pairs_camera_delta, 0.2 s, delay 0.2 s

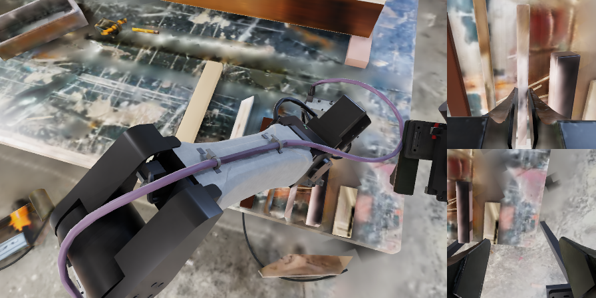R 312 47 487, 11 -10 99, 99 12 -10, 85. L 152 47 640, 21 0 98, 95 25 -21, 12. Camera 624, -4 -46 -89

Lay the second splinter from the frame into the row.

R: grip=+1 | L: position x=+2 y=-6 z=-6 rotation rx=+0.4 ry=-0.8 rz=-1.5 grip=-12
